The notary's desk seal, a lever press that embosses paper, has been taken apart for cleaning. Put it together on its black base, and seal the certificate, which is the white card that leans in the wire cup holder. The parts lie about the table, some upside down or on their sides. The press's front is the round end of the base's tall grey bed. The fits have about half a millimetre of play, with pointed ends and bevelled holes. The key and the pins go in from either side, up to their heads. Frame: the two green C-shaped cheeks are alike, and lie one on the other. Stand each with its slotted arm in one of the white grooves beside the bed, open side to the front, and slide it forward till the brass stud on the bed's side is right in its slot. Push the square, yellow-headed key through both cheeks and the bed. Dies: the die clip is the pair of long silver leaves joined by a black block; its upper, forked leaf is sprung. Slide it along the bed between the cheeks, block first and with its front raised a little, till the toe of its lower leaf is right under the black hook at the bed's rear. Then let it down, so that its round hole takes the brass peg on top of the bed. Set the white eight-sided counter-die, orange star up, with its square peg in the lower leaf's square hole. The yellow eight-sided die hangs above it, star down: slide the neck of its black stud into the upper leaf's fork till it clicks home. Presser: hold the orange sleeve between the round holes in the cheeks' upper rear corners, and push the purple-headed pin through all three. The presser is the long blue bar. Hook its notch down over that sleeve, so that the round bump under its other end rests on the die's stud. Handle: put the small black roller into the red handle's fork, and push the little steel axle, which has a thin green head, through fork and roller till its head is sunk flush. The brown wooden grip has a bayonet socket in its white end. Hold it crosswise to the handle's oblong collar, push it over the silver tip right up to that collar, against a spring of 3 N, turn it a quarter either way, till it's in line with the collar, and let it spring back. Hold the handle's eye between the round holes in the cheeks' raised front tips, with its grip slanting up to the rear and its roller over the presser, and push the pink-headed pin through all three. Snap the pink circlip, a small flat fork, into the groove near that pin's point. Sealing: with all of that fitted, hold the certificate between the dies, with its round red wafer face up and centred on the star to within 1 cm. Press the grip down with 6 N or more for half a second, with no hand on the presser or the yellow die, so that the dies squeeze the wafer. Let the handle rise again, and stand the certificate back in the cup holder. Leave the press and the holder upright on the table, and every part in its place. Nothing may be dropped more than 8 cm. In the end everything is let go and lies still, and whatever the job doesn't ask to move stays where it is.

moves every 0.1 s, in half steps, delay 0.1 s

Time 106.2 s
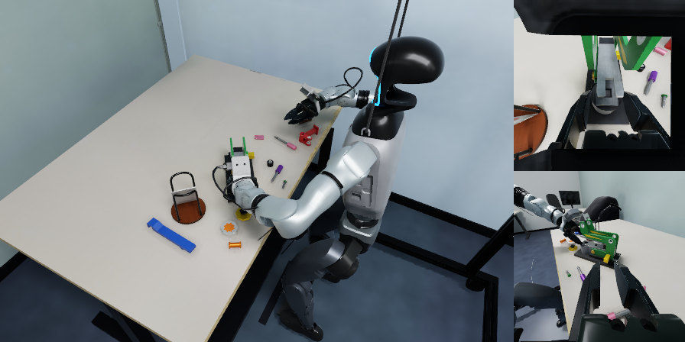C546 R528675473416515448448502585020e607665481 L488697427484552584598502517048e517648357

L501486434504490500518
L498494435504488500510
L493500435505486503500
L490508429504482502500
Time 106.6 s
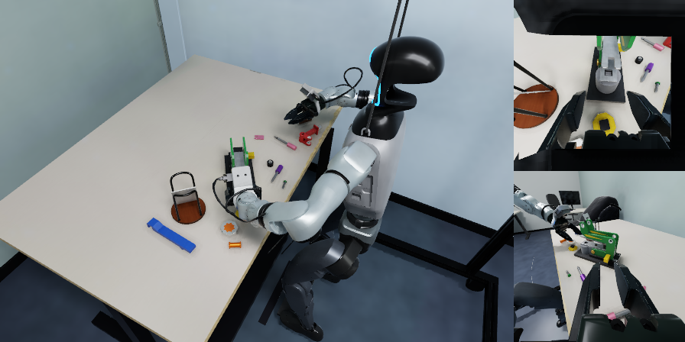C546 R528675473416515448448502585020e607665481 L489696415480552583597501523065e522642351

L489516420502478501500
L490510442502484501500
L490510442503484504500
L488514432501482503500
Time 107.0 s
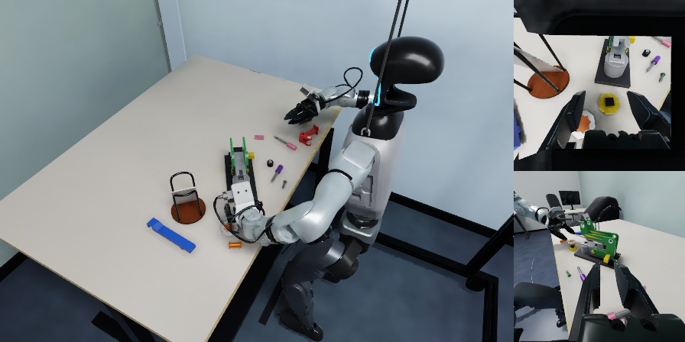C546 R528675473416515448448502585020e607665481 L488698404471551581594500533065e525639349

L488520423499480502500
L488514441499486502500
L491512449499488502500
L497512454498488499500
